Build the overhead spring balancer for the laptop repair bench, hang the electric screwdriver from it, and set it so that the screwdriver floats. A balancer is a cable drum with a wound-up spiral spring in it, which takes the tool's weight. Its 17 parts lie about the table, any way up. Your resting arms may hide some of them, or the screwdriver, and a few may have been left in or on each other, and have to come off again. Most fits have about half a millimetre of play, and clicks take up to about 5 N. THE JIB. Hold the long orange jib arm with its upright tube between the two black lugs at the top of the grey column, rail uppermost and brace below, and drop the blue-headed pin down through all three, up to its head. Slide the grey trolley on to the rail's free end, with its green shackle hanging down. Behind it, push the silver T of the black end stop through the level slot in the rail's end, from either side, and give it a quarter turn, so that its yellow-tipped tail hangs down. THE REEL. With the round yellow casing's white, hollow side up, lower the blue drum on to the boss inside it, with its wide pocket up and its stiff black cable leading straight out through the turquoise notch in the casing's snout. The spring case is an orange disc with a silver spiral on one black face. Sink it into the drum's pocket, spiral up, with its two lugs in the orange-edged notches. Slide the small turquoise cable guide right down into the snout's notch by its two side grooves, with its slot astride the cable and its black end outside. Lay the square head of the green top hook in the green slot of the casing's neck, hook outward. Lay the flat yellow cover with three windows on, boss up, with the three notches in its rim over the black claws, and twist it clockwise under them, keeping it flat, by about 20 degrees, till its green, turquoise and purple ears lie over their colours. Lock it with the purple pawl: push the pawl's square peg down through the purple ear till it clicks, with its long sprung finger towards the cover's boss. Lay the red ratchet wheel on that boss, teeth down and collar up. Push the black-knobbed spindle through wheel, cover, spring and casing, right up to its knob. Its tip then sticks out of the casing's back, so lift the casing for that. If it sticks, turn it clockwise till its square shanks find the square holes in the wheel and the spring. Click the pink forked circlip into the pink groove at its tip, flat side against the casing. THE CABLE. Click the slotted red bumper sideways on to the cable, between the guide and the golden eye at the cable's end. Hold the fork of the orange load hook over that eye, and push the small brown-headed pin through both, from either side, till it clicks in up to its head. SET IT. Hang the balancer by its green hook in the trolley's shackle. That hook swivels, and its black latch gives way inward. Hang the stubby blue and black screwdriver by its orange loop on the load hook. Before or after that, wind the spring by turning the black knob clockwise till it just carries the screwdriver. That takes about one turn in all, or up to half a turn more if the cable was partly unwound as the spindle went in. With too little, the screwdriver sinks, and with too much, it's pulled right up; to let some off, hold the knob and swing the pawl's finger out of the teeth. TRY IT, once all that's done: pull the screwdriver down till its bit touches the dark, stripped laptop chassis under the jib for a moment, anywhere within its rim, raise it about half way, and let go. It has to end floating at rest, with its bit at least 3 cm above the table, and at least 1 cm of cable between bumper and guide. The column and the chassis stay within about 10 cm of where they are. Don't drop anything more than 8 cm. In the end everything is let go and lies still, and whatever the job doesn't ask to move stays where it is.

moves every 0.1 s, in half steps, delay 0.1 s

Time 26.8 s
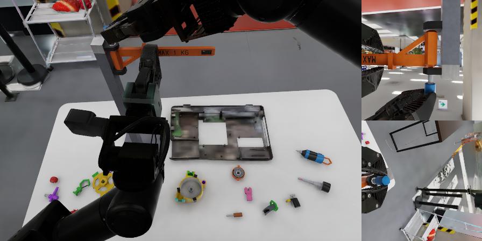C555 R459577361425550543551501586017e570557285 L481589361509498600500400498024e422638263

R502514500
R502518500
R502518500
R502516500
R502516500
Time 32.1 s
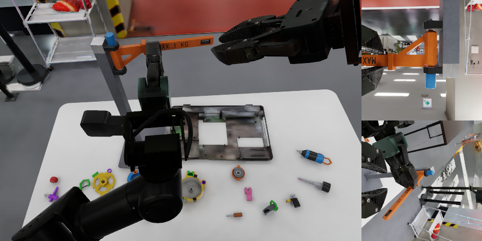C555 R512571339425550543551502586028e613565262 L481589364494498600501400498020e430635269

R510504496
R504502498
hold
hold
hold
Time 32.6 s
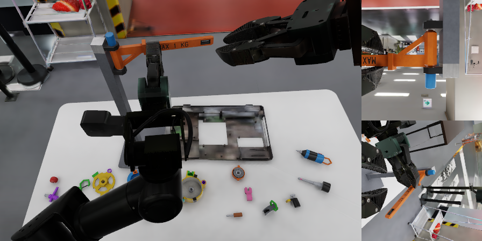C555 R513571339425550543551502586028e614565261 L481589364494498600501400498020e430635269

hold
R500504498e502504500
R496510496e502510502
R492520496e502520506
R490528494498500502500e500532510
R486536489496502502500e499542512
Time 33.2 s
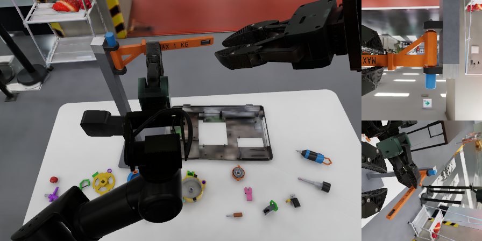C555 R513573338425550544551502586028e614568262 L481589364494498600501400498020e430635269

R487544487496502504500e499550512
R487546483496502504500e500560510
R497550486496506504500e500568506
R501552484496508506500e500574500
R511556486496510506500e502580494
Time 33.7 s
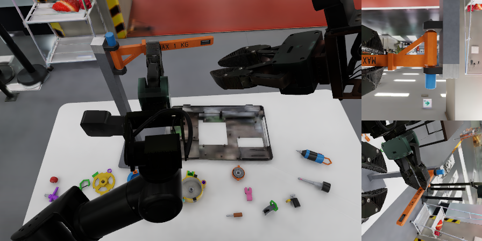C555 R512583336427549547556504583028e614582264 L481589364494498600501400498020e430635269

R521556489496512506500e503582486
R532556492496516504500e503584478
R544558492496520504500e503584470
R553558490498522504500e504584460
R562562491498524502500e504578452
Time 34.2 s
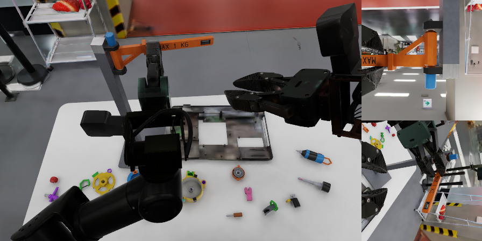C555 R521596335434547558568506573028e615601259 L481589364494498600501400498020e430635269

R571564489496526500500e504570448
R577562488496526498500e503562446
R577558484496526496500e503554444
R575554484496526494500e503544444
R571550481496524494500e502536448
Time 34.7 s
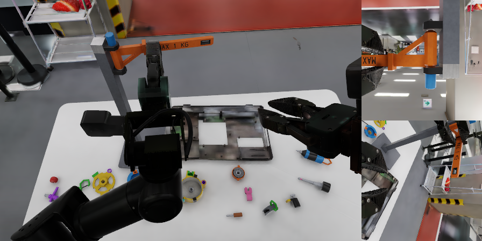C555 R540609333451549572584504554028e616617246 L481589364494498600501400498020e430635269

R563544481496520494500e502530452
R553536482496516496500e502522460
R539526486496512496500e501516470
R523516489498506498500e501508482
R506506494e500504492
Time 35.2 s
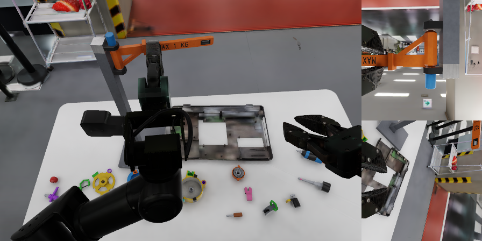C555 R554617330465553577591501541028e616623236 L481589364494498600501400498020e430635269

hold
hold
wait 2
R503528486
R507554474
R508568468e465562442
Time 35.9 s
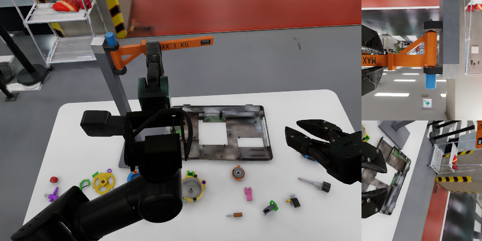C555 R556621328466553578591500541028e614627233 L481589364494498600501400498020e430635269

R508566468e459560436
R512568467
R510566466
R509564468e477520389
R512568465
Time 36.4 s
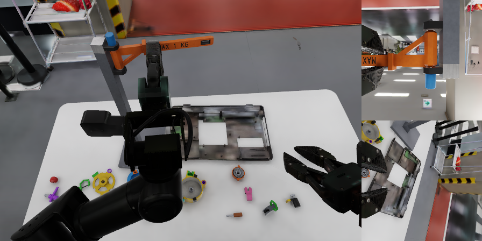C555 R558637321465552578591501541028e603641216 L481589364494498600501400498020e430635269

R510580456
R510582456494500498500e514452377
R506582456494500498500e511446392
R506584456492500498500
R506584456494500500500
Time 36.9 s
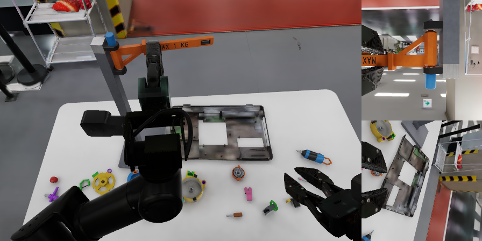C555 R561653313466551579592499540028e603634187 L481589364494498600501400498020e430635269

R508578460
R508582456494500502500
R510578460
R510576460e496468464
R510576462e497472470
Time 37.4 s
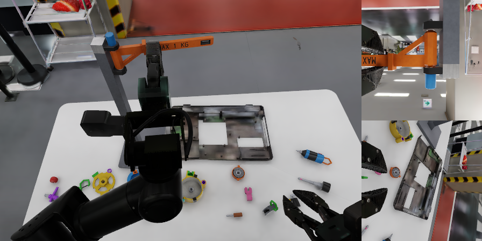C555 R563670305466552579592499540028e600626172 L481589364494498600501400498020e430635269

R510572464
R506560468
R505546476
R503528486
R503522488
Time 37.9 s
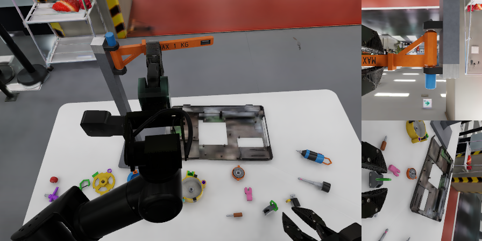C555 R565683298466553578592500540028e599622167 L481589364494498600501400498020e430635269

R502522490
R505526488
R502520490
R502516492
R502516492
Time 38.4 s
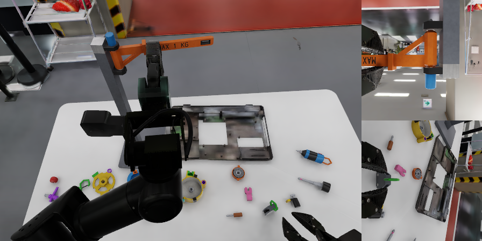C555 R566688296466553578592500540028e598622166 L481589364494498600501400498020e430635269

R502516492
R500518490
R500512494
R500506496
hold
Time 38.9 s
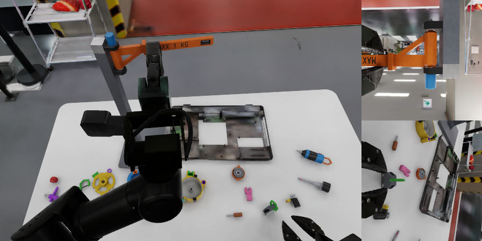C555 R566690295466553578592500540028e597622166 L481589364494498600501400498020e430635269

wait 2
R491510516
R485518527500502500500
R487510525
R489508522
R493512520
